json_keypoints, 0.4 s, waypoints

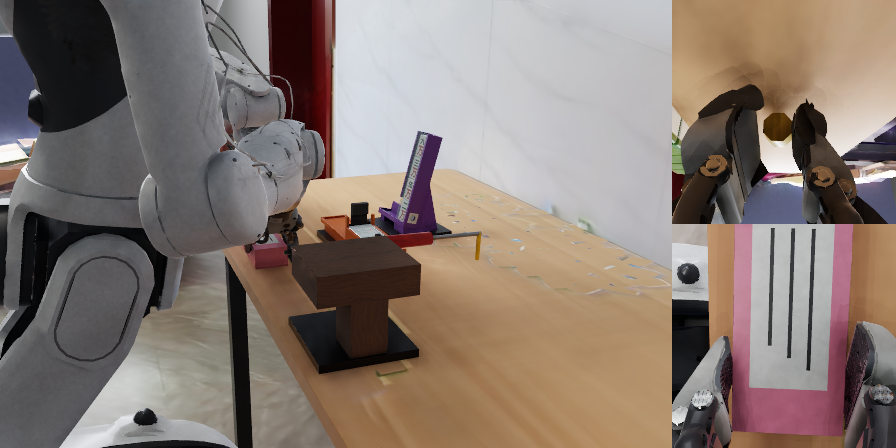R 205 85 26, 0 62 -78, 100 -1 0, 64. L 233 372 17, -4 37 -93, -100 -10 0, 15. Camera -75 -1043 442, 33 89 -31, 94 -34 0
{"right": {"points": [205.1, 10.7, 120.2, 163.1, 85.7, 26.6, 247.2, 85.2, 26.2]}, "left": {"points": [237.7, 328.2, 128.1, 215.5, 370.6, 16.6, 250.7, 374.1, 16.6]}}

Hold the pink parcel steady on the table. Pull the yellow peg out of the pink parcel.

{"right": {"points": [204.8, 10.9, 120.3, 183.4, 85.7, 26.5, 226.5, 85.5, 26.3]}, "left": {"points": [237.5, 328.1, 125.3, 205.2, 369.4, 13.8, 261.0, 375.0, 13.8]}}
